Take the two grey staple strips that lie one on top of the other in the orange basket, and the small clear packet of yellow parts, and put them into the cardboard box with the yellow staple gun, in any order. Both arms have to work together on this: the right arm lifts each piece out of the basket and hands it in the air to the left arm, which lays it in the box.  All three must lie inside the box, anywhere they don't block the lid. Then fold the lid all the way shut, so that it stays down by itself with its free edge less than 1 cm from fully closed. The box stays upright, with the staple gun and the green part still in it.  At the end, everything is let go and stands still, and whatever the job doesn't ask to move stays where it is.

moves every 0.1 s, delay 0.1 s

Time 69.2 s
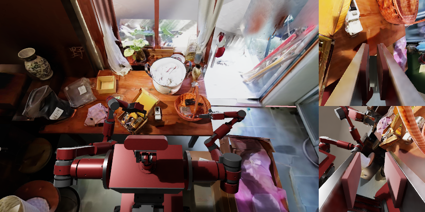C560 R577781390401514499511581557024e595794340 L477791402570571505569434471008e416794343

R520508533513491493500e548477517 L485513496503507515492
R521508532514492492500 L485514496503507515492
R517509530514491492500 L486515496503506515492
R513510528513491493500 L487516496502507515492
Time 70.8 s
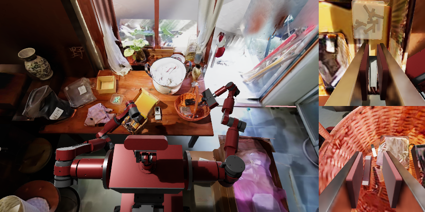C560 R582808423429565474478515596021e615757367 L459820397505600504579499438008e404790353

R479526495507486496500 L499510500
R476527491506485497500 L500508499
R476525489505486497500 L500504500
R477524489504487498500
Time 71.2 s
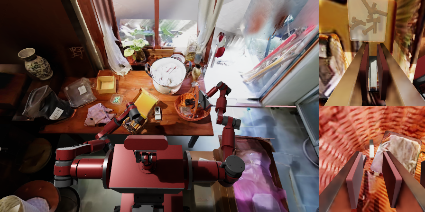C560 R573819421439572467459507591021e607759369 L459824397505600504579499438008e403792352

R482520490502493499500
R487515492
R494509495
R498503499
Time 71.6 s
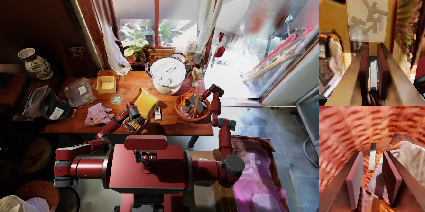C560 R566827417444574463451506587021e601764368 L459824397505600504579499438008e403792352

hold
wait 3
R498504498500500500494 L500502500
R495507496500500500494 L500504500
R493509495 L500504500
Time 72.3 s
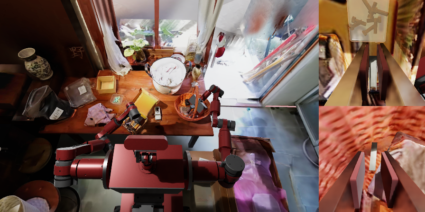C560 R566828417444574464451506587016e601766367 L459825397505600504579499438008e403792352

R493509496 L500503500
R494508496 L500502500500500500514
R495507496 L500501500500500500512
R496507497
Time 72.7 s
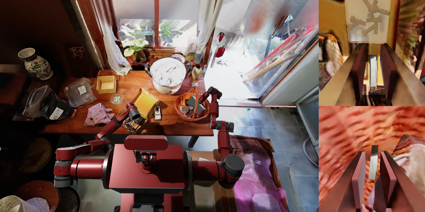C560 R563831415444574464451506587015e600769365 L459826397505600504579499438018e403792351

R496506498
R497504498 L500494499
R498503498 L500488500
L500491500
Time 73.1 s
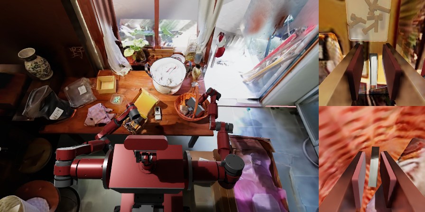C560 R562834415444574464451506587015e599770364 L458825397505600504579499438020e403792351

L500491501
L500488501
L501487501e508496503
L501488501
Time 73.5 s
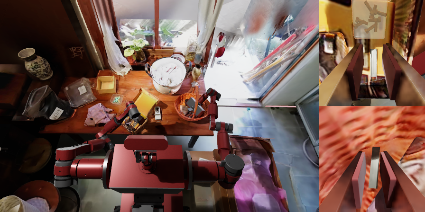C560 R562834414444574464451506587015e599771364 L458821397505600504578499438020e404791353

L501489501
L500490502
L500491501
L500495500
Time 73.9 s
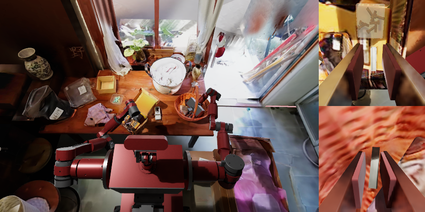C560 R562834414444574464451506587015e599771364 L458816397505600504578499438020e406789354

L501495501500500500508
L501494501500500500508
L501493501
L501494501
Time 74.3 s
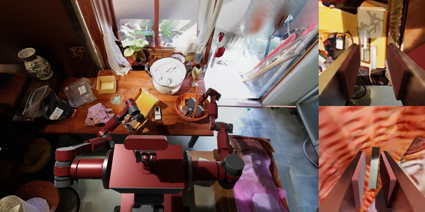C560 R562834414444574464451506587015e599771364 L458814398505600505578499438028e407788355

L501495501
L501495501
L501496501
L501496501
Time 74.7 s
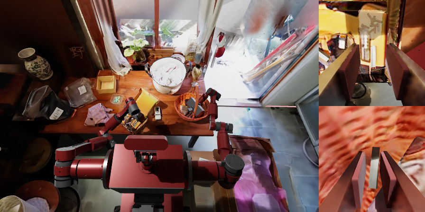C560 R562834414444574464451506587015e599771364 L459812398505600505578499438028e408787356

L501496501
L501497500
L501497500
L501497501
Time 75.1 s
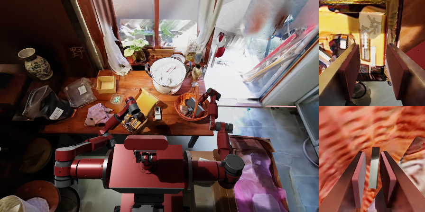C560 R562834414444574464451506587015e599770364 L459811398505600505578499438028e409786357

Re495500500 L500497501
Re494500500 L500498500
L501497500
L501497500
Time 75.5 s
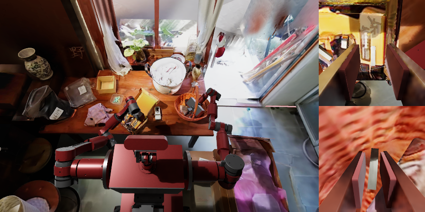C560 R561834414444574464451506587015e598770364 L459809398505600505578499438028e409785357

L501497501
L500497501
L500497500
L501498500
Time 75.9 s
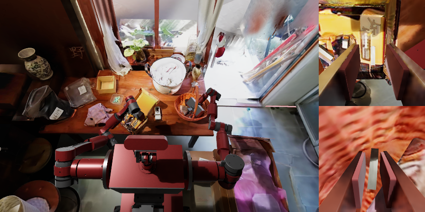C560 R561833415444574464451506587015e597770364 L459808399505600505578499438028e410785358

R500500500500500500484
R500500500500500500484
R500500500500500500492
R500500500500500500492
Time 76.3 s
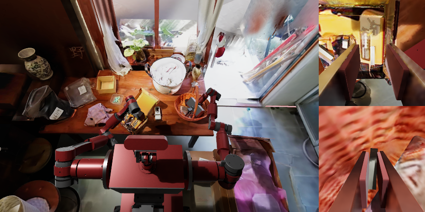C560 R561833415443574464451505587008e597770364 L460808399505600505578499438028e410785358

R500500500500500500492
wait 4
R503494502 L503496501500498495500
R506488504 L506492502499495491500
R516479510498505501492 L506491502498495489500
R525471514497510502492 L506490502498495488500
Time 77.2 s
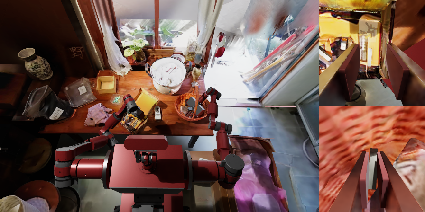C560 R563830416443574464452506588008e599769365 L461805399513599504581492441028e410785357

R530468516497513502492 L507490502498495488500
R530468517496513502492 L507491502498495489500
R528468514494513502492 L507491502498494489500
R525469510493513503492 L507490502498494489500
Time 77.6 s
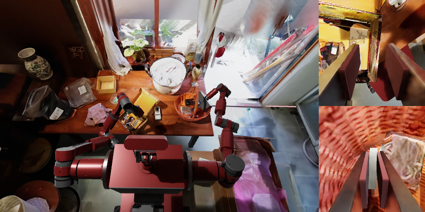C560 R575818422435570471468510594008e608762367 L464801400529596502582476448028e410787355

R520473502492512505492 L507490502498495489500
R516475496490512506492 L507490502498495488500
R513476491488512507492 L507491502498495488500
R511477489487512507492 L508491502498495489500
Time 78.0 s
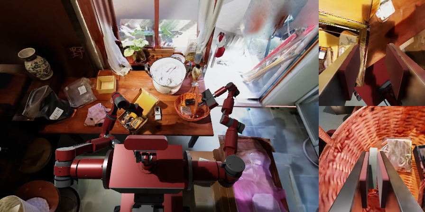C560 R582806422425561474485522596008e615759366 L467797401545589502581460456028e412789352

R510479488487512507492 L508491502498495489500
R510479488488512508492 L508491502498495488500
R509479487488512508492 L508491502498494488500
R508479486487511508492 L508491502498494489500
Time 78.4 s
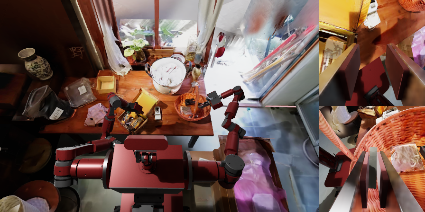C560 R586796417415547479499540592008e619765361 L470793402559580504576446464028e414791348

R505482483487511507492 L508492502498495489500
R501483481487511507492 L508492501498495488500
R495486477487510508492 L508492501498495488500
R491487475487510508492 L509493502498495489500
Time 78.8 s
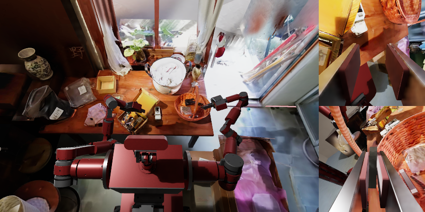C560 R588788409407534486509558581008e616775355 L474789403572569506568432472028e417794344

R486490471486510507492 L509493502498495489500
R483492468486509507492 L509493502498494489500
R481492466486509508492 L510493502498494488500
R480492466486509508492 L510493501498495488500
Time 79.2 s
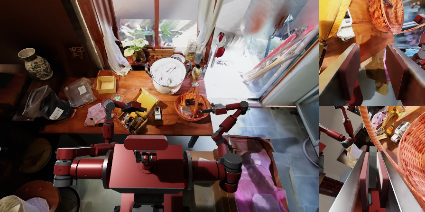C560 R582783397402521495513575565008e603788347 L478786404582557511558421479028e421796338

R477493468486509507492 L510493501498495489500
R475492470485509507492 L509494502498495489500
R469491478486510507492e460516476 L510494502498495488500
R464490485486510507492e461516472 L510494501498495488500
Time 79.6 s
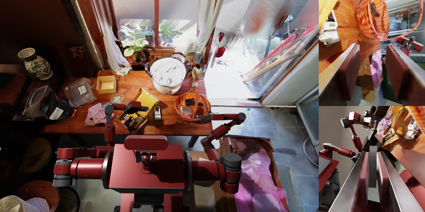C560 R571779384401509507511590542008e581795339 L482783405590540516543410487028e426798330

R458489493486510507492 L510494501498495489500
R453488500487510506492 L510494501497495489500
R449488505487510506492 L510493502498494488500
R448489508486510506492e451499472 L509493502498494488500
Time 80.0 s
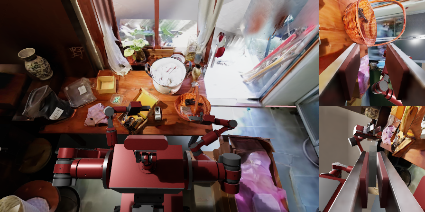C560 R554774383402503520507597524008e564798330 L486780405594527522530405492028e431799323

R449492513488509505492e458498473 L509494501498495489500
R451496518490507503492 L510494501498495489500
R453500525492505503492 L510494502498495488500
R455502529494504503492 L510494502498495488500
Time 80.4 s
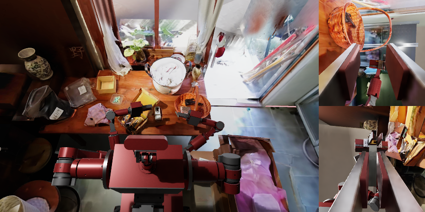C560 R534772391405501532503600507008e546795322 L490777406595512529513401497028e438798315

R455504532495503502492 L511495502498495490500
R455506534496502501493 L512495503498496492500
R462504525498501501493 L514498504499498496500
R468501516 L516499506
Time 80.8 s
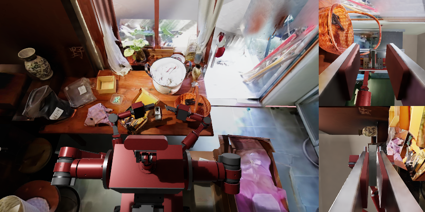C560 R514774405407500536500600499008e535790319 L495775408594500535500400501028e444796309

R483500508 L509500504
R495499502 L502500501
hold
hold
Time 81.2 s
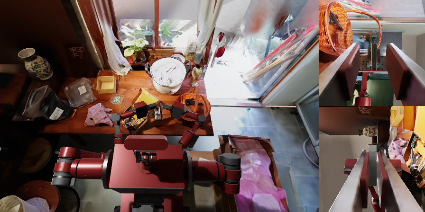C560 R509774407406500535500600499008e532788319 L498775408594500535500400501028e446795309

L504499502
L506499503
L507500503
L506500503
L504500502
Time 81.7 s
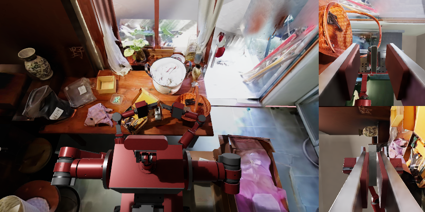C560 R509774407406500535500600499008e532788319 L500775409594500535500400501028e447794309

L503500502
L504500503
L504499503
L504499502e496503500
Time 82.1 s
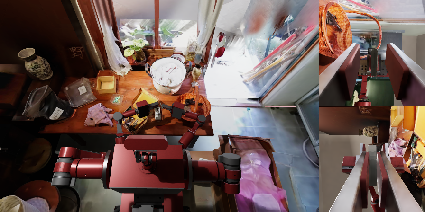C560 R509774407406500535500600499008e532788319 L502775410594500535500400501028e447794310

L504500501e495504500
L503501501
L502500502
L502500501
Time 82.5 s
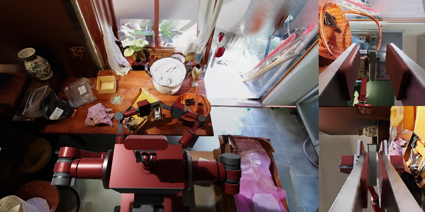C560 R509774407406500535500600499007e532788319 L503774411594500535500400500028e446794311

L503500501
L503500501
L502500501
L502500502
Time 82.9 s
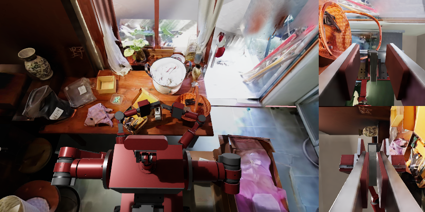C560 R509774407406500535500600499007e532788319 L504775412594500535500400501028e446794311

L503500502
L503500501
L502500501e496503500
L502500501e495503500
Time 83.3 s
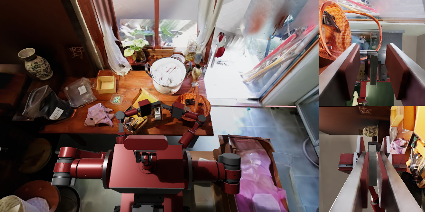C560 R509774407406500535500600499007e532788319 L505774412594500535500400500028e447794311

L502501501
hold
hold
hold
